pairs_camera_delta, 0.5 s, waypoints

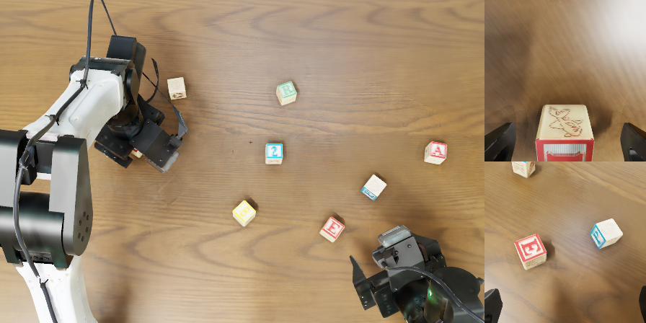R 218 138 815, -26 -52 81, 89 -45 -1, 89. L -195 -30 956, -2 35 94, -54 79 -30, 69. Camera 914, 0 -34 -94

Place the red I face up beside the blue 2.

R: position x=+0 y=+0 z=+0 | L: position x=+0 y=+0 z=+0 grip=-49
